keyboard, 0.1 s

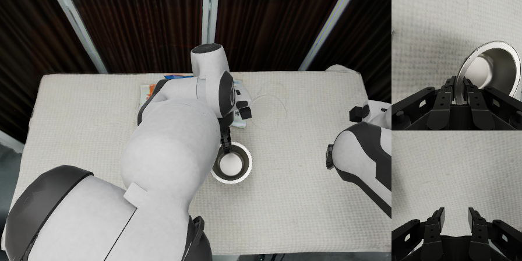R 376 686 205, -3 100 -2, 98 3 -20, 36. L 100 799 296, 22 89 -40, 12 -43 -90, 9. Camera 883, 1 92 40, 100 -1 0

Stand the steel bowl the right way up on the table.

L> f5 j1 x9
